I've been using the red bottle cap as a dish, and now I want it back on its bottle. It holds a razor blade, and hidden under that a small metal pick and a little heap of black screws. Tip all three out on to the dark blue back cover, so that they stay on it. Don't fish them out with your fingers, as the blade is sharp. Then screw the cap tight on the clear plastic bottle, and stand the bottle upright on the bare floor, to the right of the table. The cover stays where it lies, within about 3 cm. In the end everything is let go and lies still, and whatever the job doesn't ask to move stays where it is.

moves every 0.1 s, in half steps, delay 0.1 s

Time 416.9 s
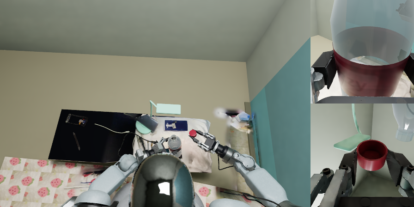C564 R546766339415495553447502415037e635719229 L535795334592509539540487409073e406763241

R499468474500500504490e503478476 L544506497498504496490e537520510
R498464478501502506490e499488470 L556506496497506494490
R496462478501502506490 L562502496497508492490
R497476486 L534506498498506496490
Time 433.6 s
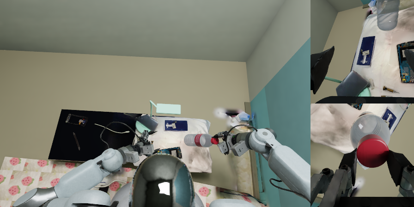C564 R579774331462589526453457577037e641671236 L505778334570554547517552416092e376735248

R556500498495504490490 L496504502
R554500496493504493490 L496504502
R566500493491506491490 L496504502
R584498495491508487490 L496504502
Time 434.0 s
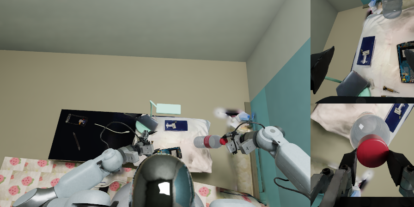C564 R591774330468592522453464581037e639665236 L505778334570554547517552416092e376735248

R556500496493506491490 L496504502
R554502496493506493490 L496504502
R564504495493506491490 L496504500
R580504496491506487490 L496504500
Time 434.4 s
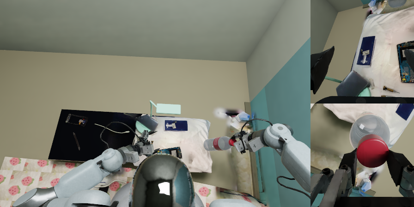C564 R602775329475595518455472585037e639662236 L505778334570554547517552416092e376735248

R570524495491508487490
R558544498491508487490
R534538496491506493490
R514546503493506495490
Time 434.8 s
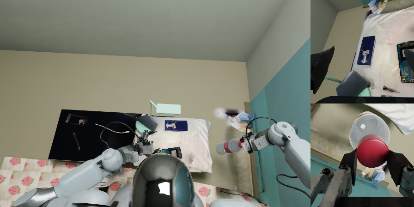C564 R615780327484598512456483588037e640666238 L505778334570554547517552416092e376735248

R509560505495506492490e515578510
R500576498493506495490e509556527 Le505506493
R502574500493504493490 Le505508493
R502574502493504491490
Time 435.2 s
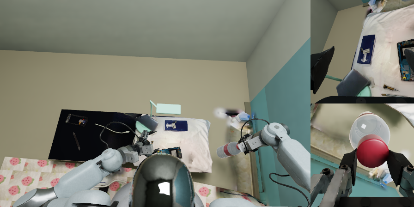C564 R617793327489599508459488591037e641675243 L504779335569554548516553416092e376735248

R504574496491502491490
R503550494493502495490
R506550497495502494490
R504562504495504492490
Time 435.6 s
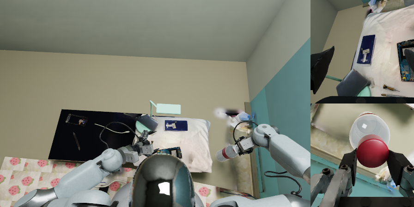C564 R617805327494600504461494592037e639669259 L504779335569554548517552416092e377735247

R504576498493504491490
R504550500495500494490
R502550500496500496490
R503562506
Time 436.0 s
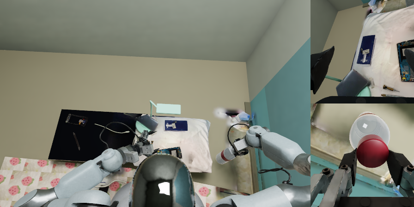C564 R617817327498600501463498593037e635671271 L505779335569554548517552416092e377735247

R502572500498500496490
R506550497
R502540502
R501540506
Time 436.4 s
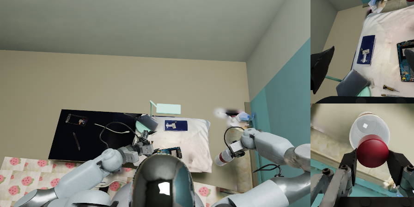C564 R617828327499600499463500593037e632676280 L505779335569554548517552416092e377735247

R500538504
R502532502
R502524504
R500520504
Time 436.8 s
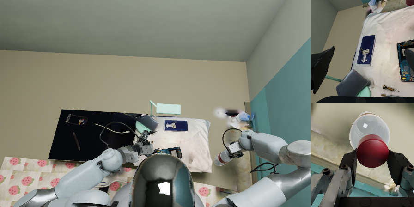C564 R617835327499600499463500593037e631680284 L505779335569554548517552416092e377735247

R498510504
R498510504
R500512504
R500516504
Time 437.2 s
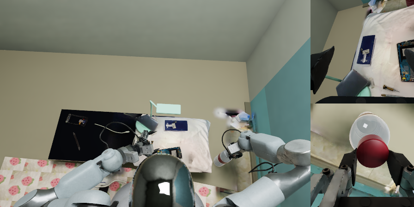C564 R617838327499600499463500593037e630682286 L505779335569554548517552416092e377735247

R498514504
R498510504
R498506504
R498502504
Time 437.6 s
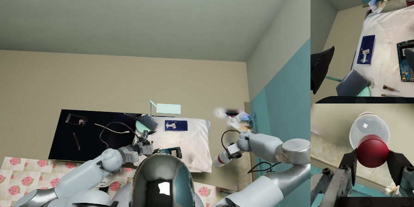C564 R618840327500600499463500593037e629683287 L505779335569554548517552416092e377735247

R498500504
R498500504
R498500504
R498500504
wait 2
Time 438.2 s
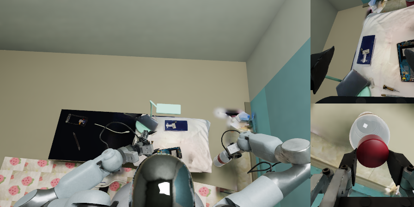C564 R617840327500600500463500593037e629684288 L505779335569554548517552416092e377735247

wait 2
R500506500502500496490
R500512500503500492490
R496514496
R496514496
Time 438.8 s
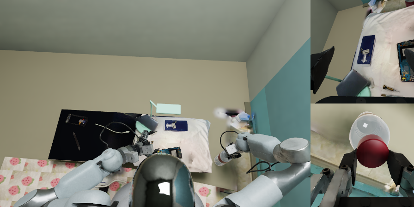C564 R618842327503600501463500593037e628684289 L505779335569554548517552416092e377735247

R500514498
R502514500
R500516500
R500516500
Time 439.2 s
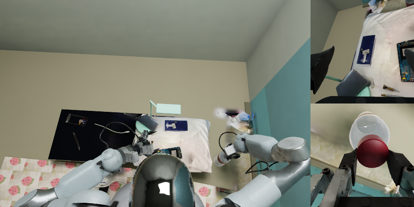C564 R617844328503600501463500593037e628686290 L505779335569554548517552416092e377735247

R500500500
R500500500500500500490
R500500498
hold
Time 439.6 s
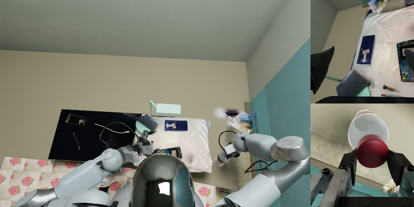C564 R618845329503600502463499593037e627687291 L505779335569554548517552416092e377735247

R500500498500500500533
R500500498500500500533
R500500498500500500530
R502500498500500500515
hold
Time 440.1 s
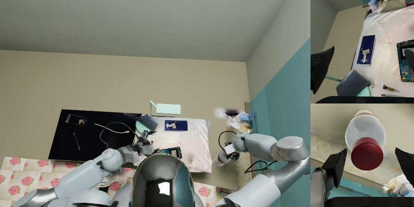C564 R617845329503600502463499593067e627687291 L505779335569554548517552416092e377735247

hold
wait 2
R502480500
R500460500
R498428502
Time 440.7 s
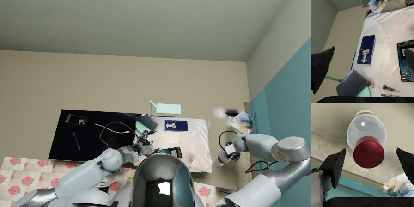C564 R618842329503600502463499593069e628685289 L505779335569554548517552416092e377735247

R498408500
R496420502
R494440501
R496470498
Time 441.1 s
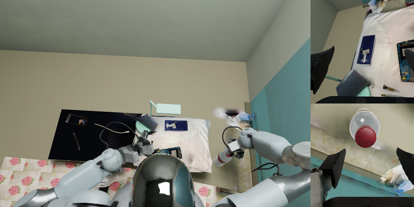C564 R618827329503600502463499593069e632676281 L505779335569554548517552416092e377735247

R498490500
hold
hold
hold
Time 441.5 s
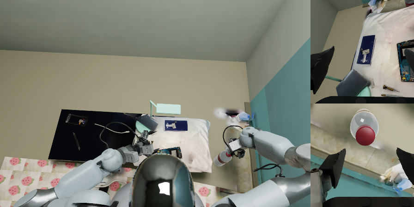C564 R618825329503600503463499593069e632674279 L505779335569554548517552416092e377735247

hold
hold
hold
hold
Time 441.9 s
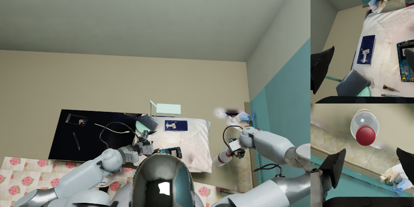C564 R618825329503600502463499593069e632674279 L505779335569554548517552416092e377735247

hold
hold
hold
hold
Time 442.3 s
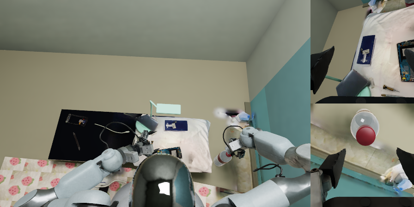C564 R618825329503600502463499593069e632674279 L505779335569554548517552416092e377735247

hold
hold
hold
hold
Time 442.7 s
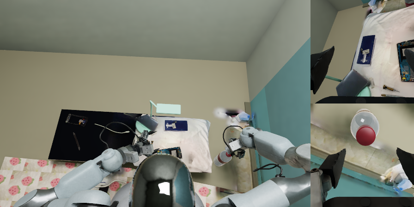C564 R618825329503600502463499593069e632674279 L505779335569554548517552416092e377735247

done
